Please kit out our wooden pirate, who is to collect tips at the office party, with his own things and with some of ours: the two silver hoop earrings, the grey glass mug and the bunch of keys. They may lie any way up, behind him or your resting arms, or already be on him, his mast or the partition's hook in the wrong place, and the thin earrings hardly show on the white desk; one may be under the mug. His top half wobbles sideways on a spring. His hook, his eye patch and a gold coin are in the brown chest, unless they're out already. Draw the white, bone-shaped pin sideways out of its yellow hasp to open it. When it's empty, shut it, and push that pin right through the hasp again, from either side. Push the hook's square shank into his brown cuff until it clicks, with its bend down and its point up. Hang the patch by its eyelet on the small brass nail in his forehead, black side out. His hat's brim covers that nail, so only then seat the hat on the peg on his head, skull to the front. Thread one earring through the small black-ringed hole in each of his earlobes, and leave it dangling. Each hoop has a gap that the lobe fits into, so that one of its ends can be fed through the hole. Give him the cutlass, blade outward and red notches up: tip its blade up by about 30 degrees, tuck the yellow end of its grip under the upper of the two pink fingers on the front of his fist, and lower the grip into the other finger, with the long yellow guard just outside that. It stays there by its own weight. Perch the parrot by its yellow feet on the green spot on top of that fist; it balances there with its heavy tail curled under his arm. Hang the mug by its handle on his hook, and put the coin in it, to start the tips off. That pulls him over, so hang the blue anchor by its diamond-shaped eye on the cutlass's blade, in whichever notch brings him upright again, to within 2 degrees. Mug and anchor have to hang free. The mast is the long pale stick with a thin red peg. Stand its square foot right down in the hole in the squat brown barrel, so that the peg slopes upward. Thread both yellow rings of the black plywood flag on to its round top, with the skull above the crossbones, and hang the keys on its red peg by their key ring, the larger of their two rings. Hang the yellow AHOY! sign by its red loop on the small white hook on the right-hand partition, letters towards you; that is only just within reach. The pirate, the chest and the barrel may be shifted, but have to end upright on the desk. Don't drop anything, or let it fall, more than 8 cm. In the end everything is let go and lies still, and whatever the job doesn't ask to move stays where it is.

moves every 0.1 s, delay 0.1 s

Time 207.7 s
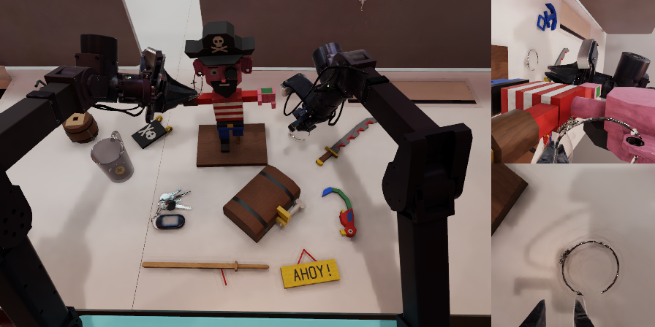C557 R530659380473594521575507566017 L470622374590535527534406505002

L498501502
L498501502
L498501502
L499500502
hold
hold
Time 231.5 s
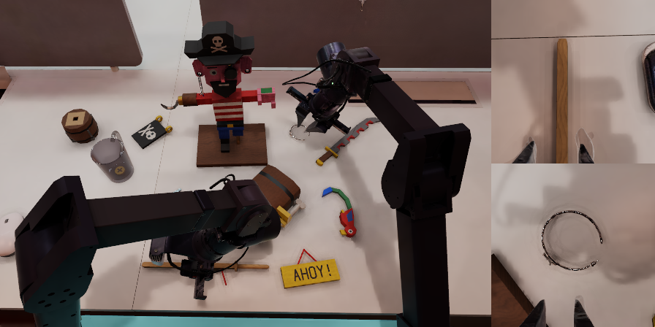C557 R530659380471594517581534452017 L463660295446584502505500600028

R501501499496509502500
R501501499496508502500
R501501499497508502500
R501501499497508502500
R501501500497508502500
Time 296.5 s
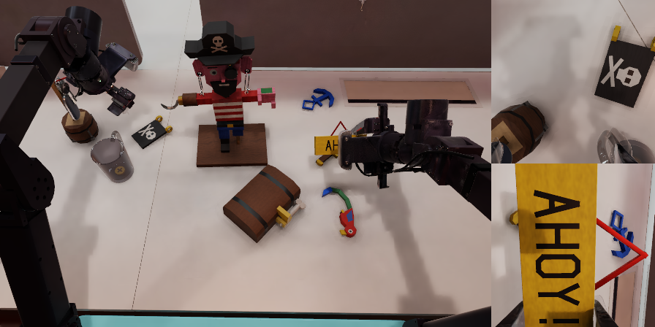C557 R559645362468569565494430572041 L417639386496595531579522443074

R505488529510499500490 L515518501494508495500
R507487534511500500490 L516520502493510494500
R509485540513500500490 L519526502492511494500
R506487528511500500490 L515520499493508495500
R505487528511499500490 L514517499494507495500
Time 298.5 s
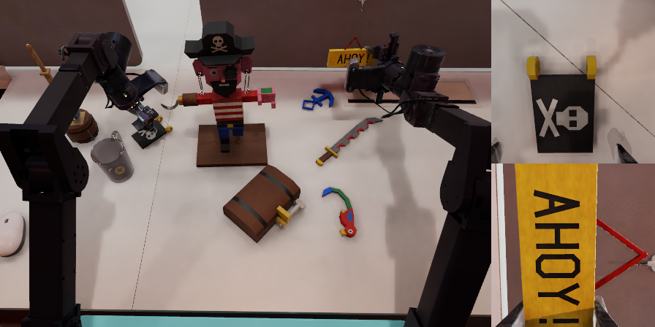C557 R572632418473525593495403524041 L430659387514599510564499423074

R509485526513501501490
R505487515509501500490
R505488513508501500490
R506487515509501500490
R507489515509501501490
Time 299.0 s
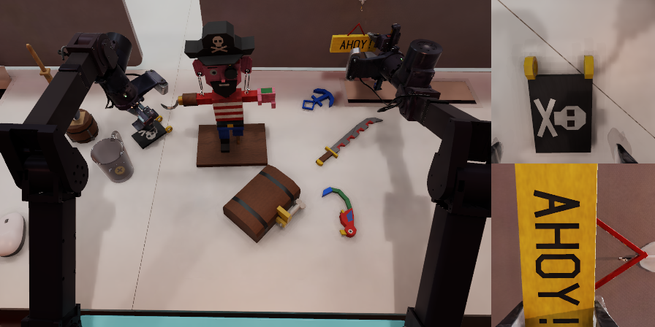C557 R575629429474512596495401511041 L430659387514598510564498423074

R507490511507501501490
R505490508506501500490
R504489507506501500490
R504490507506501500490
R505491507506501500490
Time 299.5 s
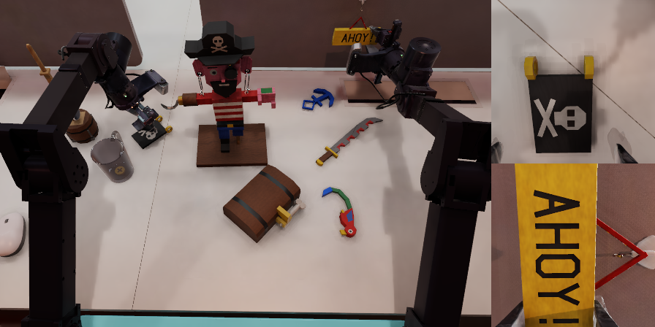C557 R576628434474506596496400505041 L430658387514598510564499423074

R505491507507501500490
R506491506506501501490
R504491503505501501490
R503491501504501500490
R502491500504501500490
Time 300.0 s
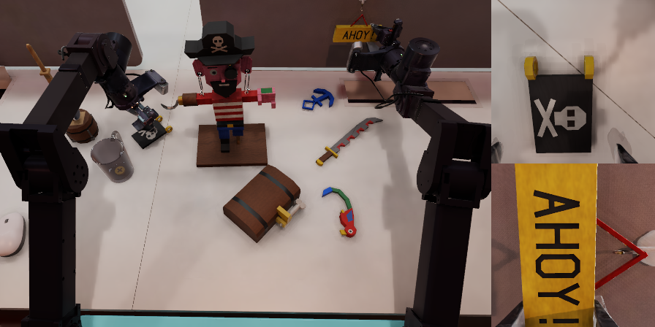C557 R577628436475503597496400502041 L430658387514598510564499423074

R502492500503501500490
R502492500503501500490
R502492500
R502494500
R501496500
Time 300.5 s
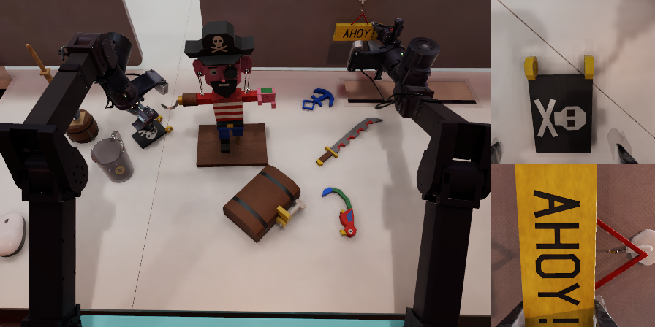C557 R577627436475501597496400500041 L430658387514598510564499423074

R501497500
R501498500
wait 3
R501498503
R501498505
R501502507
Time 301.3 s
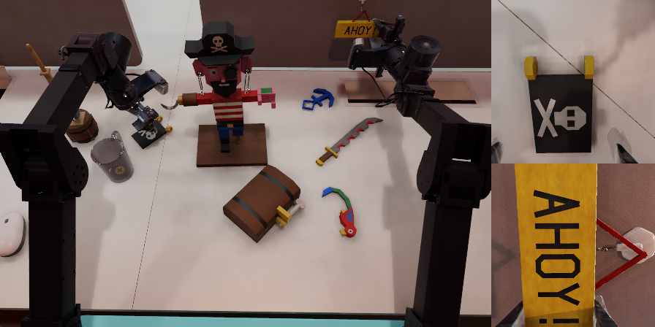C557 R578624437476498597496400497041 L430658387514598510564499423074

R501508508497500500490
R501508506496500500490
R501506505497500500490
R501505506
R501507504
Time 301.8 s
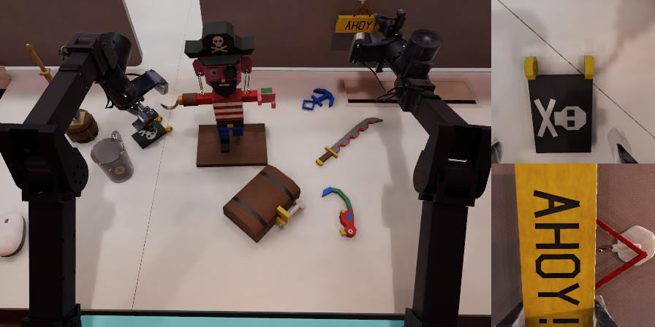C557 R578624439476499597496400498041 L430658387514598510564499423074

R501508502
R500507501
R500506500
R499506500
R500506500
R500506500
R499505500
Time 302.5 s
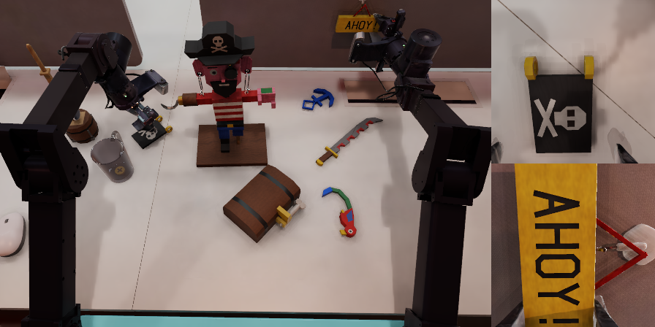C557 R579624440476500597496400499041 L430658387514598510564499423074

R499504500
hold
hold
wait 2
R499501501
R499501503
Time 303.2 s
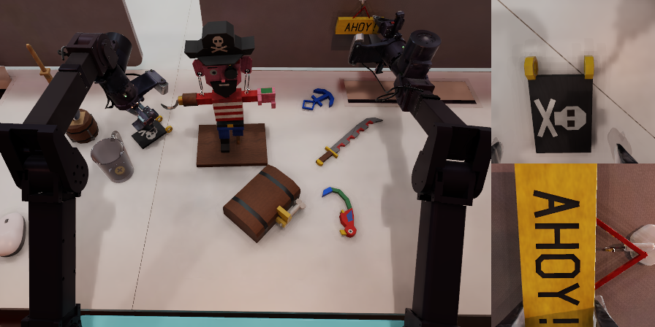C557 R579626440476501597496400500041 L430658387514598510564499423074

R499500504
R500498505
R500497505
R500498505
R500498505
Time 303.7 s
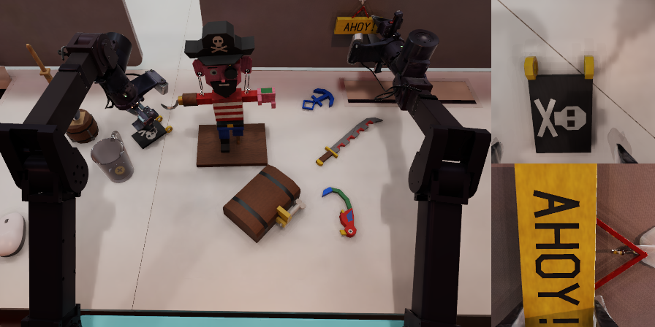C557 R579627442476501597496400500041 L430658387514598510564499423074

R499497504
R499498504
R500498504
R500502503
R501505502
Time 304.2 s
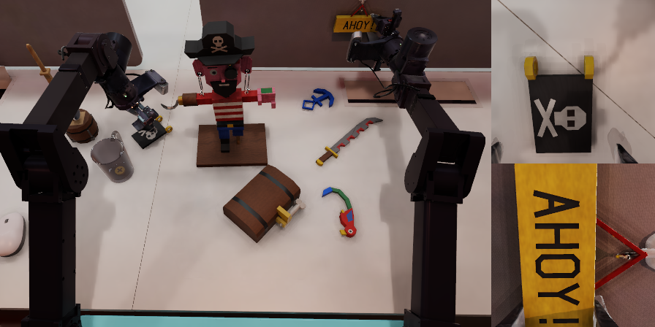C557 R579627444475501597496400500041 L430658387514598510564499423074

R501502501
R500500500
R500500500
hold
hold
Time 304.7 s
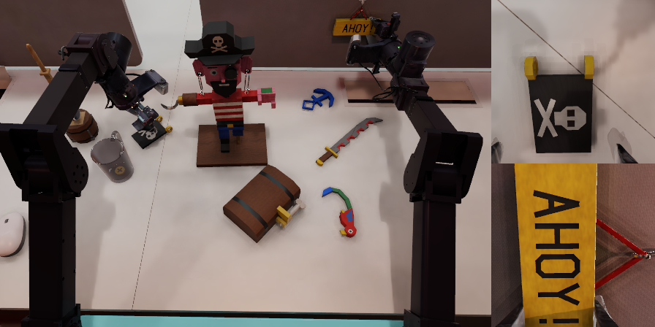C557 R579629444476502597496400501041 L430658387514598510564499423074

hold
hold
R500499500501501500514
R500499500501501500514
R499499500500500500513
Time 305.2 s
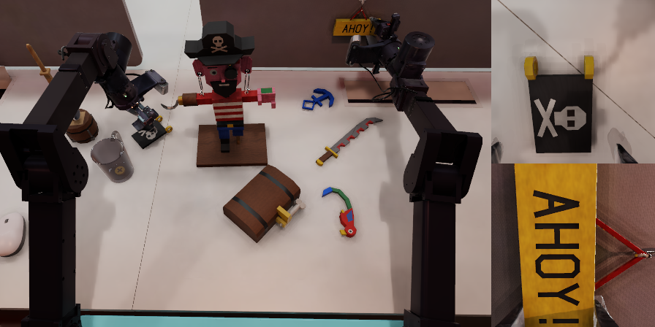C557 R579630444476501597496400500047 L430658387514598510564499423074

R499498500
hold
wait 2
R501499497
R501499495
R503497491
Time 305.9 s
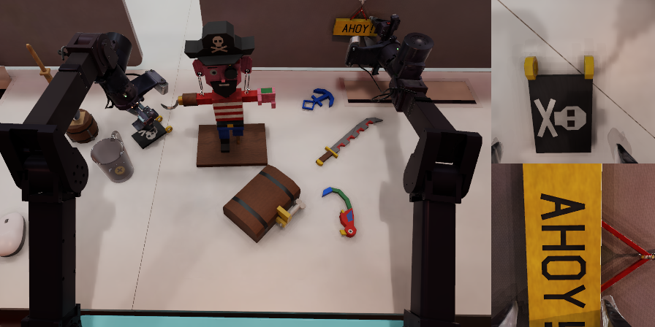C557 R578632444476503597496400502054 L430658387514598510564499423074

R504493489
R504491486
R504492486
R503493487
R503493489
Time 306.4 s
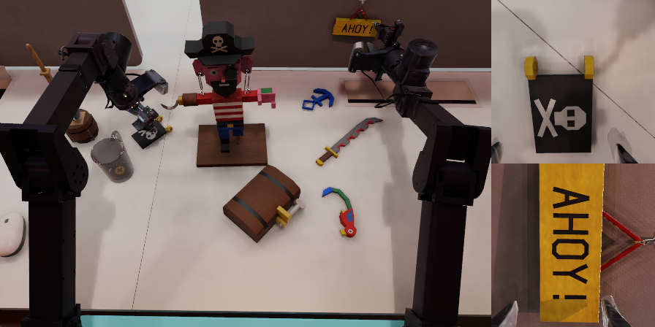C557 R580631438476502597496400502054 L430658387514598510564499423074

R501494492
R501494493
R501495492
R502495491
R502494492
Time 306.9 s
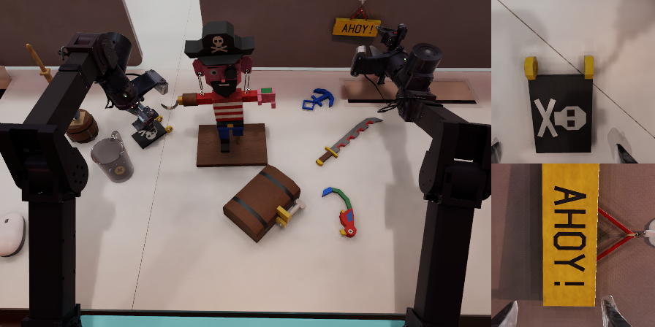C557 R581631434476502597496400502054 L430658387514598510564499423074

R501494495
R500495498
R500495499
R500496499
R500496499
R500496499
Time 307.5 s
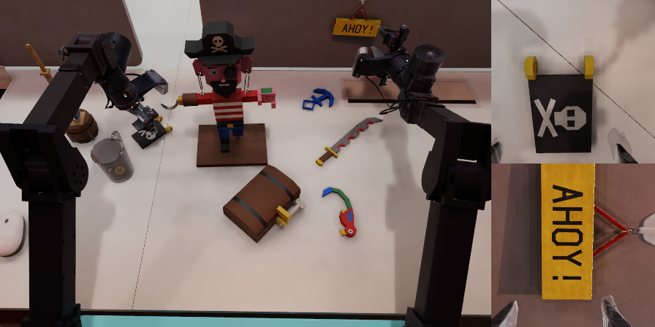C557 R581630434476502597496400501054 L430658387514598510564499423074

R500497499
hold
hold
hold
L501507501
L502513502
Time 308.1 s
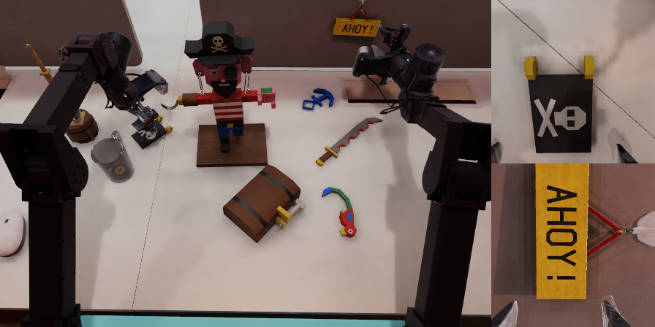C557 R581629433476501597496400500054 L430659387514598510564498423074

L503521503
L504525505
L504521505
L504518505
L502515503
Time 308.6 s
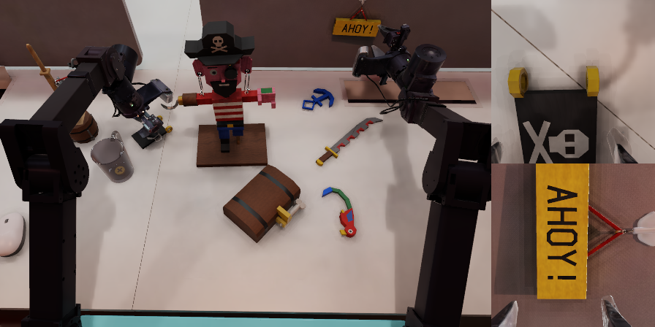C557 R581629433476501597496400500054 L431667388514598511564499423074

L502514502
L501509501
L501506500
L500505500499500501460
L500505500498500501460
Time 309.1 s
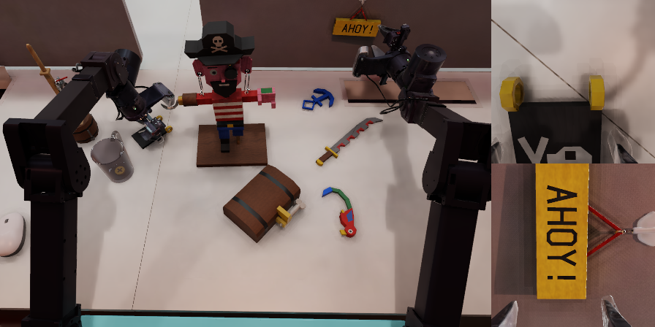C557 R581629433476501597496400500054 L431670389514598511564499423060

L500505500498500501460
L500504499499500500460
L500504499499500500460
L500504499499500500460
L500497499
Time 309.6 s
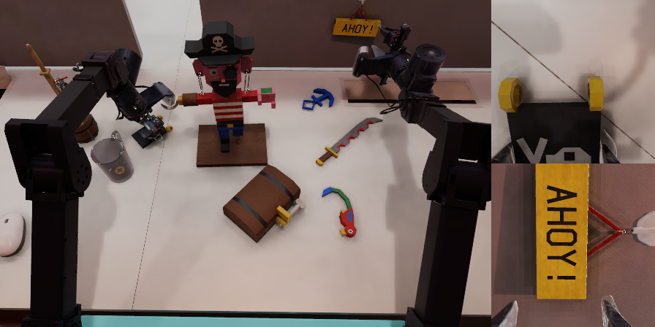C557 R581629433476501597496400500054 L431670389514598511564499423055

L499491498
L499481498
L500471500
L500473500
L500481498
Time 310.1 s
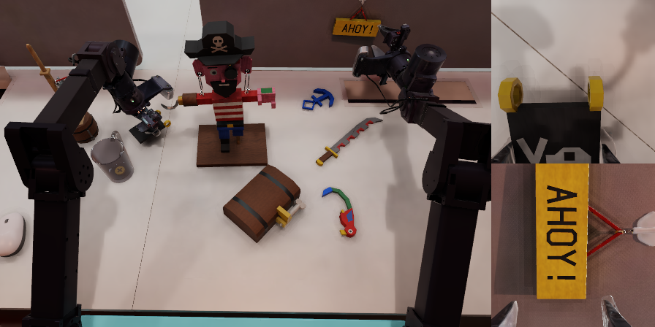C557 R581629433476501597496400500054 L431662389514598510564499423055

L499490498
L500495499
L500496500
L500496501
L500497501
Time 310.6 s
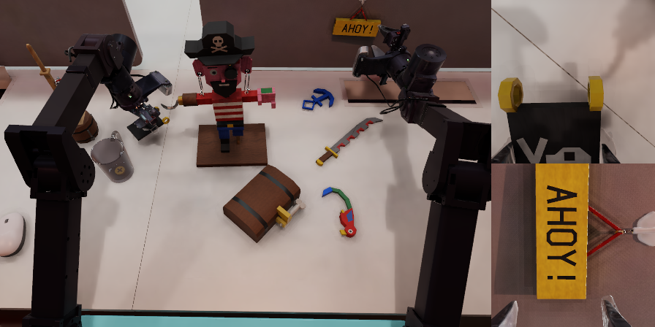C557 R581629433476501597496400500054 L431661388514599509564498423055

L500496501
L500497501
L500497501
L500497501
L500498500
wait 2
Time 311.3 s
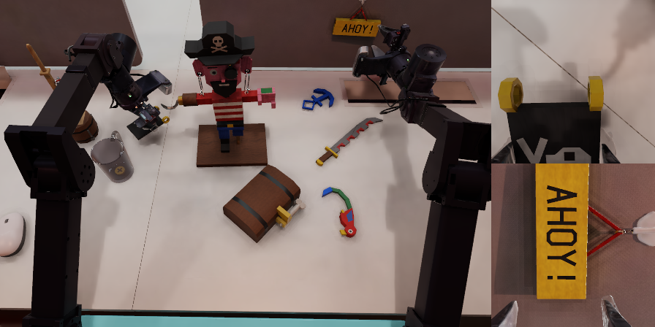C557 R581629433476501597496400500054 L431660389514599509564498423055

L500497501
L500498501
hold
hold
L500504501
L500508501
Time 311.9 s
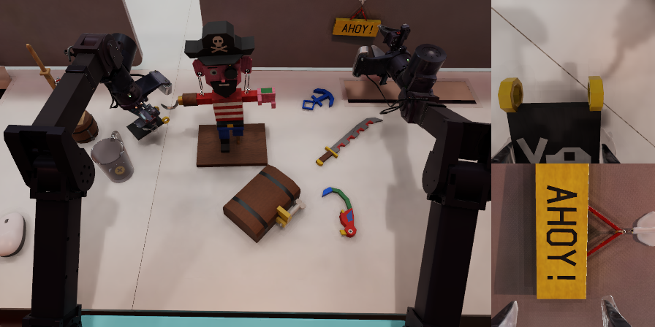C557 R581629433476501597496400500054 L431660389514599509564498423055

L500515501501500501490
L500517500502500501490
L500513502
L501509503
L500509502
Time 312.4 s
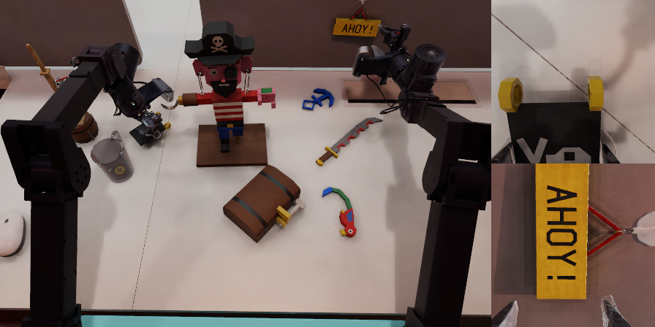C557 R581629433476501597496400500054 L431666389514598511564500423055

L500509501
L500508501
L500509500
L500507499
L500504500
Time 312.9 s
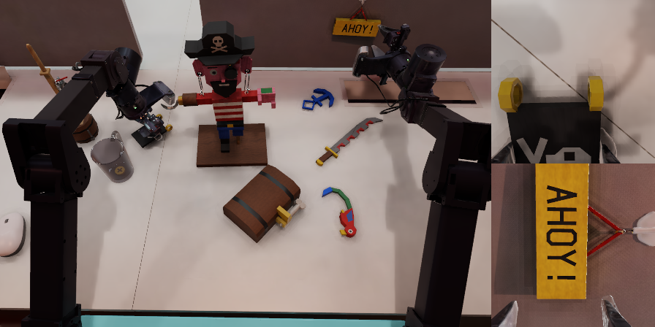C557 R581629433476501597496400500054 L432669389514598511564500423055

L500502500500500500514
L500502500500500500510
L500502499500500500508
L500502499
hold
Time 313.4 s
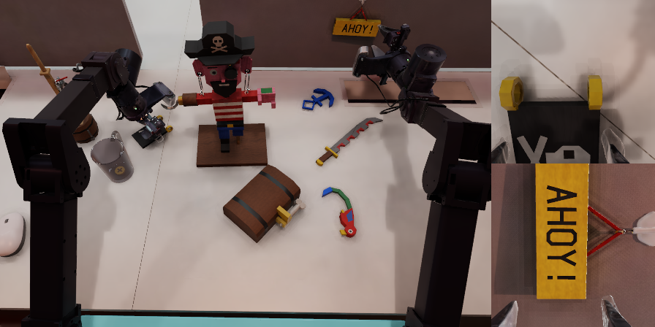C557 R581629433476501597496400500054 L432669389514598512564500423065

hold
L500502500
L500503499499500500500
L500504499
L500505499497500500500
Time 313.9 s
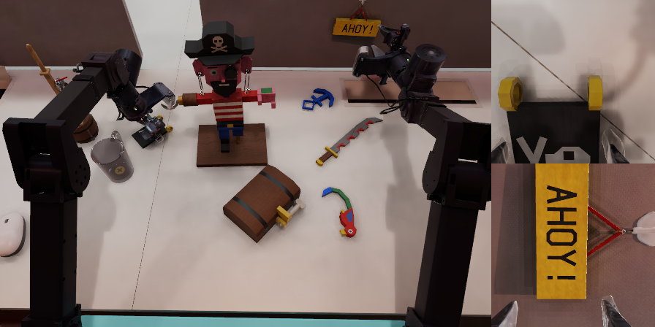C557 R581629433476501597496400500054 L432670389514598512564500423065

L500505499
L500505497
L500504497
L500504499
L500504498
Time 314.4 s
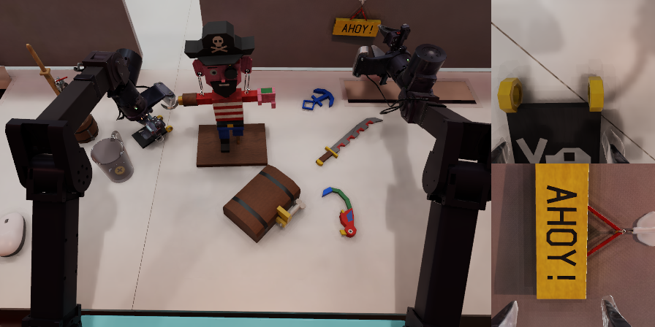C557 R581629433476501597496400500054 L432670389514599510564499423065

L500503499
L500502499
hold
hold
hold
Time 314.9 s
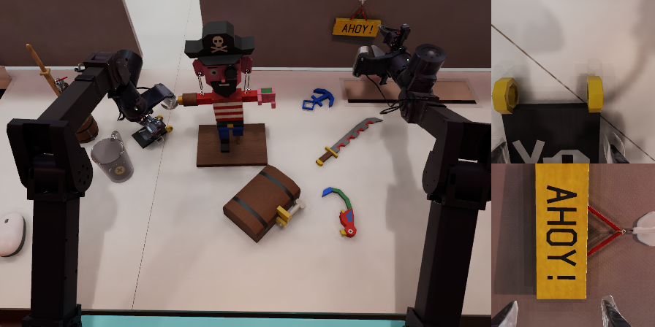C557 R581629433476501597496400500054 L432671389514599509564498423065

hold
L500501500
L500501500500500500460
L500501500500500500460
L500501500500500500460
L500501500500500500460
L500501500500500500460
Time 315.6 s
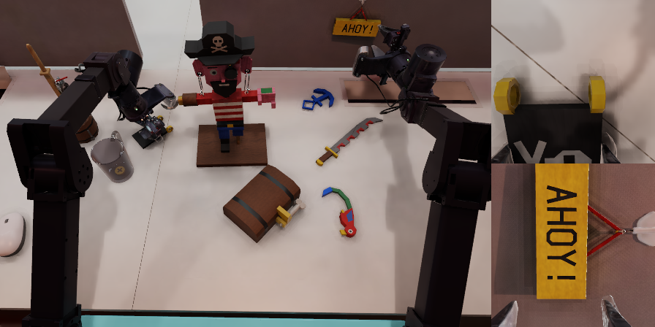C557 R581629433476501597496400500054 L432671389514599509564498423056

L500496500
L500491500
L500481500
L500473500
L500475498
L500481497
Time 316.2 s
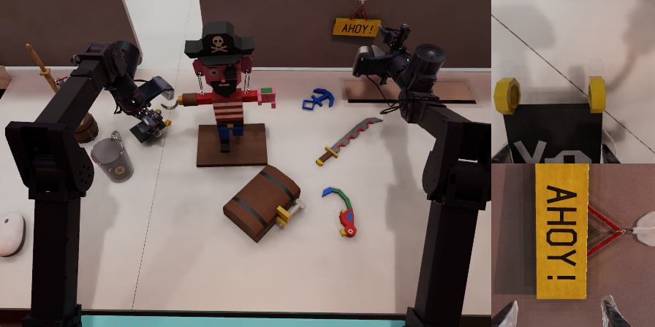C557 R581629433476501597496400500054 L432663389514598510564499423056

L500491497
L500496498
L500498499
L500498500
L500498500
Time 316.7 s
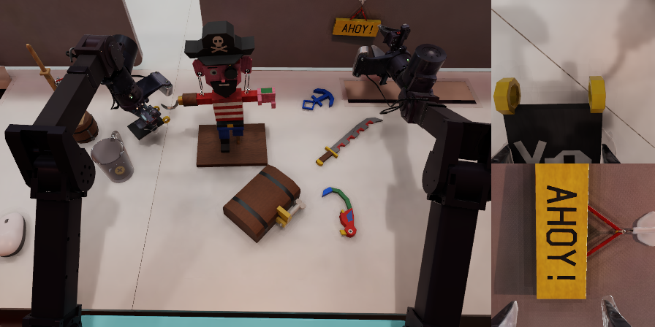C557 R581629433476501597496400500054 L432661389514599509564498423056

L500498500
L500498500
L500498500
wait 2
R499502495497500501472 L497497502502497501490
R498505490495501503472 L494494505503494502490
R496509479490502507483 L487488511506489503490
R494513472487502510500 L483484515508484504490
R493514467486502511500 L482481516510482505490
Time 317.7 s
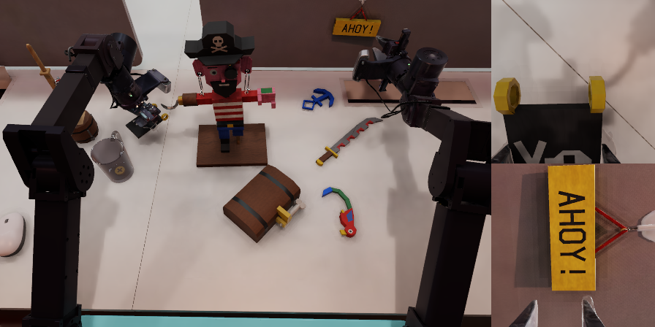C557 R580632426477510597503401511028 L429659391510598514572502431056

R494516466485503512500 L482481516510482505490
R496513475489502509500 L488485513508486503490
R496513476490502509500 L489485513509485502490
R495515472488502510500 L488481515511483502490
R495513474489502509500 L488477518513481502490
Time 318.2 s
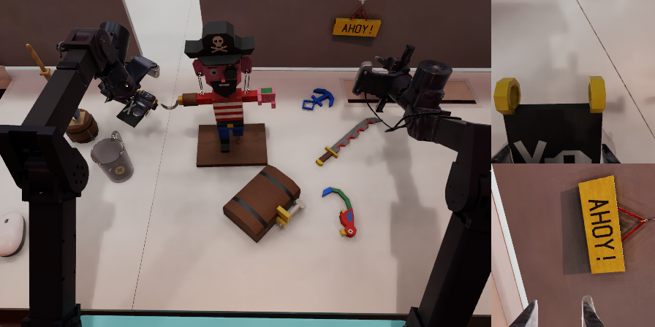C557 R577637411478524594519406528028 L423652396501596528586513451056

R496510480492502507500 L490477518514480502490
R496511481492502507500 L493478516514480500490
R495512480491502507500 L495476517515481499490
R493513474490503509500 L497479514513485499490
R492515467488504511500 L497483511510488500490
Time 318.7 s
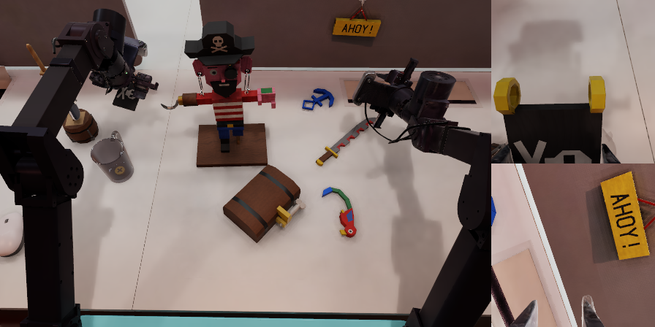C557 R575640400478532592530413538028 L421643403492589545596519480056

R494513474490503509500 L497488507507492500490
R494513474489503510500 L498488507507493500490
R492516469488504511500 L498486507507493500490
R492514473489503510500 L498488506506494500490
R492514472489503510500 L499484508509491499490
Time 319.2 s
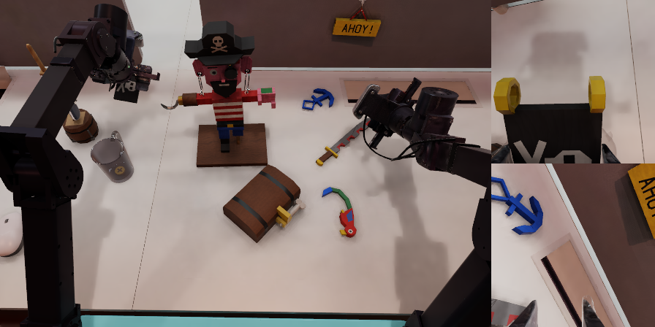C557 R572644386477543587545425549028 L421640404489586549598518491056

R491515467487504511500 L499479510512488498490
R491514472489503510500 L499479510512489498490
R490514472489503511500 L500479509512489498490
R489516467487504512500 L499479509513487497490
R489513471488503510500 L499480508512489497490
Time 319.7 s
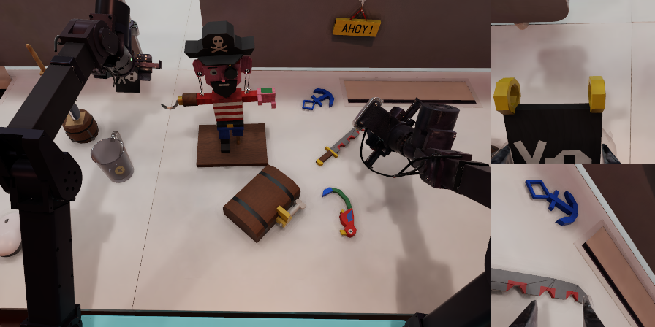C557 R569648372475552582559441555028 L422634407484579559599513509056

R489514471488503510500 L500478508513489496490
R488516467487504511500 L500477507514488496490
R489515470488503510500 L500479507512489497490
R489514470488503511500 L500477507513489496490
R488515466487504512500 L498477506513488495490
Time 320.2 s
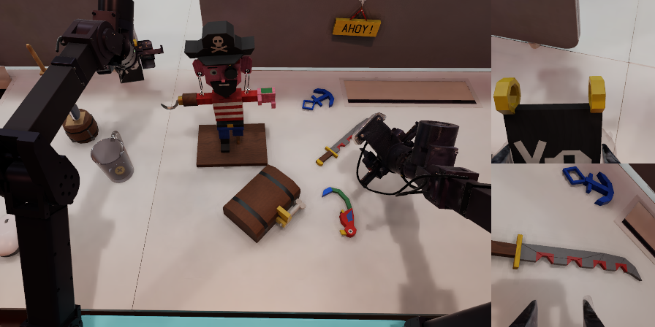C557 R565652359473560575570459558028 L423627409480571568597504525056

R488514469488503510500 L498477505513489495490
R488515468488503510500 L498477504513489495490
R487515465487504511500 L498477504514488494490
R488515468487503510500 L498478503512489495490
R488515467487504510500 L498476503513489494490
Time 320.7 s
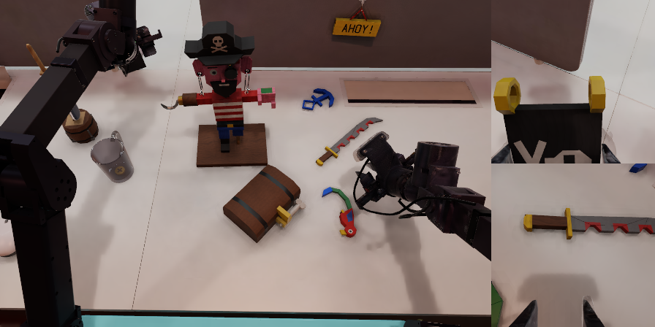C557 R561656345469567568578477558028 L424621410475562574592491538056

R488516463486504510500 L497475502515488493490
R490514471489503509500 L497478501513490495490
R492511478491502507500 L496477501514489494490
R493510481492501506500 L496475500516488492490
R494508487494500504500 L494471499518486490490
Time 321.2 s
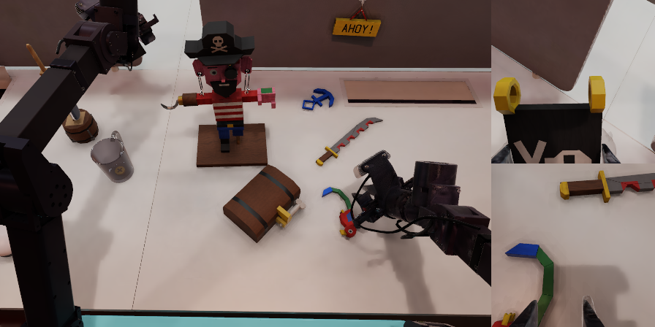C557 R558660333466572560584494554028 L424613410470551581583472549056

R495506492496499503500 L493469498519486490490
R496504496497499502500 L492471496519486490490
R497504496497499502500 L491472496518486489490
R497504496497499501500 L490473495518486489490
R497504497498499501500 L488473494519486489490
